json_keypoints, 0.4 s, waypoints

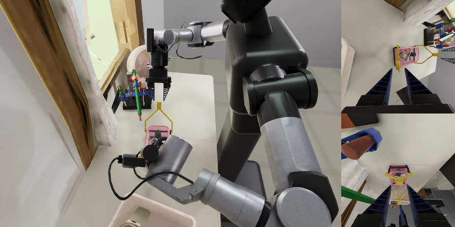R 352 -74 195, -3 38 -92, -100 -8 0, 46. L 317 260 195, 31 -51 -80, 6 -83 56, 37. Camera 215 637 828, 8 -70 -71, -99 -12 1
{"right": {"points": [356.1, -119.7, 306.0, 385.1, -71.2, 195.1, 319.3, -76.7, 195.1]}, "left": {"points": [280.2, 321.4, 290.8, 318.8, 236.2, 210.5, 315.2, 283.2, 178.9]}}

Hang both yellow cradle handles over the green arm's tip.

{"right": {"points": [354.4, -110.3, 282.6, 383.5, -61.7, 171.7, 317.4, -67.3, 171.8]}, "left": {"points": [288.5, 309.6, 270.3, 326.9, 223.3, 190.9, 322.9, 271.1, 158.2]}}
